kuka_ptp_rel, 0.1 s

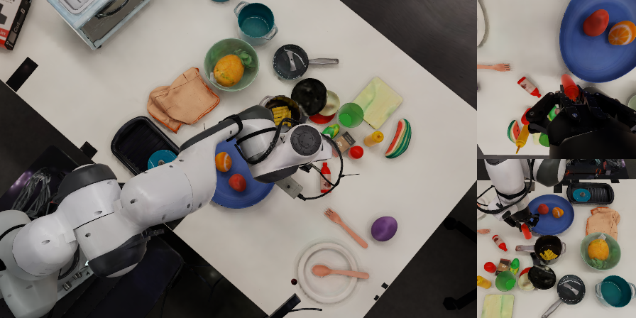R joints -25 39 -1 -89 2 129 -27, 638 -306 94, 1 0 -100, 0 100 0, 35. Camera 415 -299 1410, 9 8 -99, 66 -75 0

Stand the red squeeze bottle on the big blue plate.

PTP_REL {A1 0.29, A2 -2.70, A3 -0.04, A4 -2.95, A5 0.00, A6 0.29, A7 0.26}
GRIP(0.4)
